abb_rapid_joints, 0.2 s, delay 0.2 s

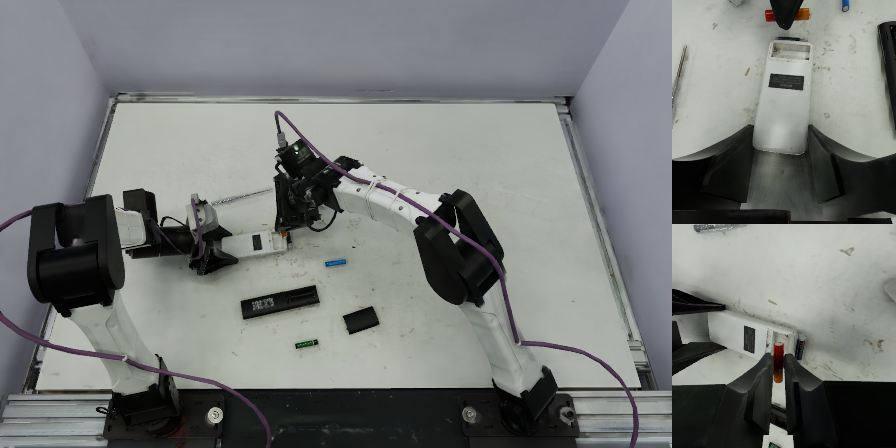R joints 44 132 107 -31 -7 34, 366 117 57, 31 48 -82, 29 -87 -40, 9. L joints 11 111 48 -14 68 74, 333 229 18, 27 -89 -37, -96 -30 1, 56. Camera -164 12 939, 51 0 -86, -1 -100 0
T_ROB_R: MoveAbsJ [44.3,132.5,107.5,-31.1,-7.0,34.1], vmax, fine, tool0;
T_ROB_R: g_MoveTo 9.1;
T_ROB_L: MoveAbsJ [11.3,110.5,48.1,-13.9,67.7,73.7], vmax, fine, tool0;
T_ROB_L: g_MoveTo 55.7;

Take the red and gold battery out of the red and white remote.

T_ROB_R: MoveAbsJ [44.7,132.0,111.1,-44.1,12.9,22.7], vmax, fine, tool0;
T_ROB_R: g_MoveTo 0.0;
T_ROB_L: MoveAbsJ [10.6,111.8,48.1,-14.4,70.2,75.6], vmax, fine, tool0;
T_ROB_L: g_MoveTo 14.9;
